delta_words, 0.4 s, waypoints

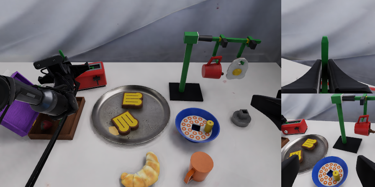R 246 254 253, -48 33 82, 88 24 42, 75. L -271 367 563, -26 -1 97, 95 -17 25, 7. Camera 497, -1 68 73, 100 1 0

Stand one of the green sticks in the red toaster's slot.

R right 0 tipaway 0 open 1 L right 1 down 8 tipaway 0 close 7
